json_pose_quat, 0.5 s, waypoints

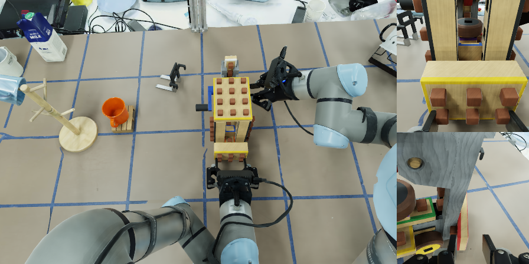R 635 -160 104, 38 64 -67, 91 -36 18, 34. L 416 -82 69, 87 -2 -50, -3 -100 0, 78. Camera 177 -20 802, 42 4 -91, -2 -100 -5
{"right": {"position": [0.635, -0.160, 0.104], "rotation": [0.154, -0.734, -0.544, -0.376], "gripper": 0.034}, "left": {"position": [0.416, -0.082, 0.069], "rotation": [0.006, 0.865, -0.013, 0.501], "gripper": 0.078}}

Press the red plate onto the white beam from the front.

{"right": {"position": [0.636, -0.149, 0.084], "rotation": [0.180, -0.741, -0.539, -0.357], "gripper": 0.033}, "left": {"gripper": 0.038}}
